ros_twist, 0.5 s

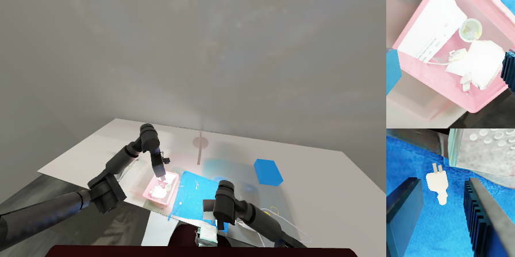R 191 -97 22, -9 1 -100, 0 100 1, 30. L 374 189 146, 0 1 -100, -92 -40 0, 74. Base. Camera 56 1 701, 78 2 -62, 1 -100 -2

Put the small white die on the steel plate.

right_twist: {linear: {x: 0.002, y: -0.003, z: -0.012}, angular: {x: -0.01, y: -0.01, z: 0.00}}
right_gripper: {position: 0.000}
left_twist: {linear: {x: 0.000, y: 0.000, z: 0.000}, angular: {x: 0.00, y: 0.00, z: 0.00}}
left_gripper: {position: 0.074}
cmd_vel: {linear: {x: 0.000, y: 0.000}, angular: {z: 0.000}}
